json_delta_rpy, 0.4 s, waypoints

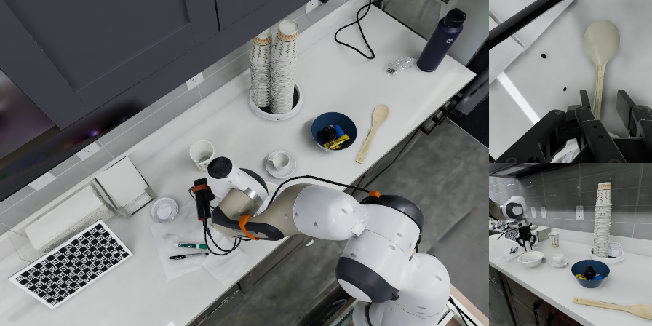R 573 148 60, -1 -1 -100, 86 -50 0, 32. Camera 202 323 1241, 36 -25 -90, -63 -77 -5

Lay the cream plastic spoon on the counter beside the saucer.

{"arm": {"position": {"x": 9.3, "y": 3.8, "z": -50.3}, "rotation": {"roll": 0.8, "pitch": -0.6, "yaw": 1.4}, "grip": 0.36}}
